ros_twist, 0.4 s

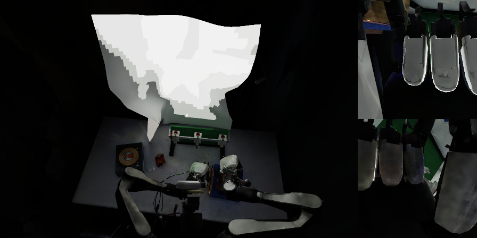R 305 -246 172, 2 13 -99, -100 9 -1, 21, tips 44 96 68, 47 49 74, 26 76 7, 41 75 -7, 54 72 -21. L 327 -135 35, -18 -85 -50, 98 -21 0, 16, tips 46 -91 65, 45 -48 68, 25 -71 7, 30 -78 -17, 50 -69 -22. Camera -93 22 1288, 56 0 -83, -2 -100 -2

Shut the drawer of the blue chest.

right_twist: {linear: {x: 0.000, y: 0.000, z: 0.000}, angular: {x: 0.00, y: 0.00, z: 0.00}}
right_gripper: {position: 0.027}
right_thumb: {thumb_x: 0.000, thumb_y: 0.000, thumb_z: 0.000}
right_index: {index_x: 0.000, index_y: 0.000, index_z: 0.000}
right_middle: {middle_x: 0.000, middle_y: 0.000, middle_z: 0.000}
right_ring: {ring_x: 0.000, ring_y: 0.000, ring_z: 0.000}
right_little: {little_x: 0.000, little_y: 0.000, little_z: 0.000}
left_twist: {linear: {x: -0.005, y: -0.022, z: -0.001}, angular: {x: 0.00, y: 0.00, z: 0.00}}
left_gripper: {position: 0.000}
left_thumb: {thumb_x: 0.000, thumb_y: 0.000, thumb_z: 0.000}
left_index: {index_x: 0.000, index_y: 0.000, index_z: 0.000}
left_middle: {middle_x: 0.000, middle_y: 0.000, middle_z: 0.000}
left_ring: {ring_x: 0.000, ring_y: 0.000, ring_z: 0.000}
left_little: {little_x: 0.000, little_y: 0.000, little_z: 0.000}
